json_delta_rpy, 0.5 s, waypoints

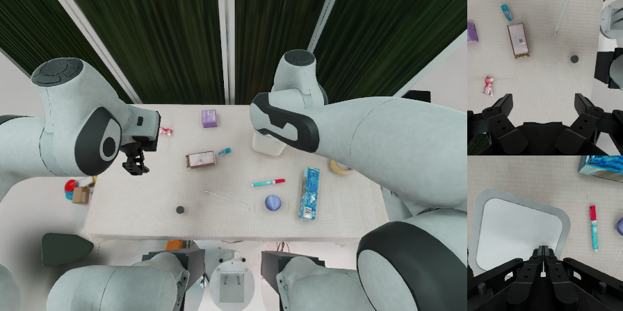R 505 -138 189, -1 0 -100, -100 0 1, 2. L 337 256 313, 2 -2 -100, -100 -3 -2, 85. Camera 109 2 873, 39 1 -92, 3 -100 0

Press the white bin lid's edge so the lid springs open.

{"right": {"position": {"x": 0.9, "y": 0.0, "z": -12.1}, "rotation": {"roll": -0.1, "pitch": -0.1, "yaw": 0.0}, "grip": 0.00}}
